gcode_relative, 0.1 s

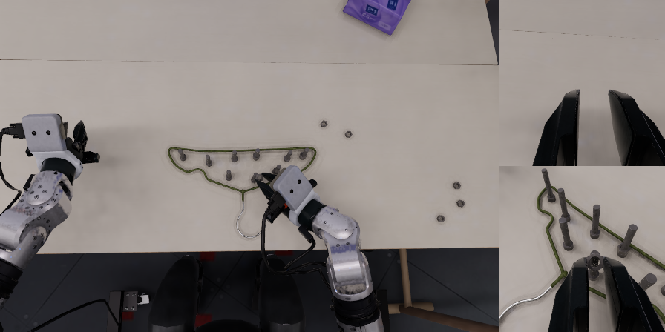R 304 -11 61, 49 73 -48, 82 -57 -2, 12. L 339 334 94, 85 21 -48, 24 -97 0, 22. Camera 151 24 719, 26 -1 -97, 15 -99 5

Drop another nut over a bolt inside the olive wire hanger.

T1 G91 G1 X0.0 Y0.0 Z0.0 A0.0 B0.0 C0.0 S0.0
T2 G91 G1 X0.0 Y0.0 Z0.0 A0.0 B0.0 C0.0 S22.4
